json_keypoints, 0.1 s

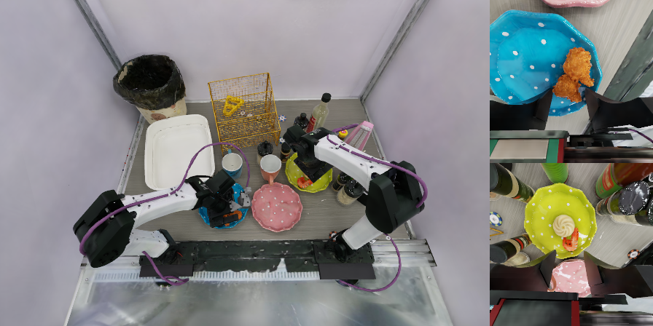R 275 -212 99, 26 -42 -87, -84 -55 1, 60. L 139 129 24, 3 -30 -95, -98 -18 3, 70. Camera -119 17 849, 51 2 -86, -1 -100 -3
{"right": {"points": [244.2, -162.3, 203.8, 308.7, -190.8, 98.8, 242.0, -234.2, 99.8]}, "left": {"points": [135.2, 165.2, 138.1, 94.2, 120.9, 25.0, 183.1, 137.0, 22.6]}}

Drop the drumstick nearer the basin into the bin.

{"right": {"points": [244.3, -162.3, 203.8, 308.9, -190.6, 98.8, 241.7, -234.4, 99.9]}, "left": {"points": [135.7, 164.6, 141.6, 95.3, 119.8, 28.4, 184.4, 136.0, 26.4]}}
